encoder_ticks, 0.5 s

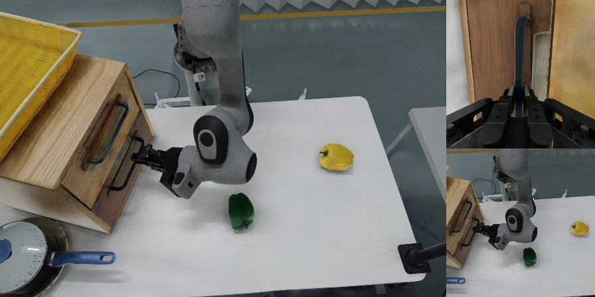R joints -5 40 -6 -104 -57 96 10, 477 -306 124, -51 -79 -34, -18 -29 94, 11. Camera 915 -188 884, -46 13 -88, 30 95 -2
1992,2502,1977,865,1395,3139,2162,11

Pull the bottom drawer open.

2031,2539,2000,938,1434,3080,2157,0
